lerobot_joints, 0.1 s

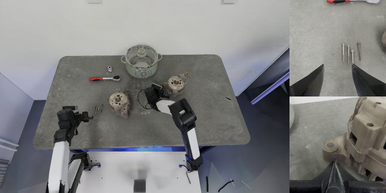R joints 32 126 73 18 52 29, 510 -150 43, 82 -42 -39, -45 -90 1, 0. L joints 10 42 35 -34 6 6, 259 334 157, 74 4 -68, 5 -100 0, 39. Camera -107 -16 979, 50 -1 -86, 0 -100 1
{"right_j1.pos": 32.1, "right_j2.pos": 126.5, "right_j3.pos": 73.0, "right_j4.pos": 17.9, "right_j5.pos": 52.4, "right_j6.pos": 29.4, "right_grip.pos": 0, "left_j1.pos": 10.4, "left_j2.pos": 42.4, "left_j3.pos": 35.5, "left_j4.pos": -33.6, "left_j5.pos": 5.7, "left_j6.pos": 5.9, "left_grip.pos": 44}

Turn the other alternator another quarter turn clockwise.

{"right_j1.pos": 33.5, "right_j2.pos": 124.6, "right_j3.pos": 69.7, "right_j4.pos": 19.6, "right_j5.pos": 56.2, "right_j6.pos": 30.7, "right_grip.pos": 0, "left_j1.pos": 10.4, "left_j2.pos": 42.4, "left_j3.pos": 35.5, "left_j4.pos": -33.6, "left_j5.pos": 5.7, "left_j6.pos": 5.9, "left_grip.pos": 45}
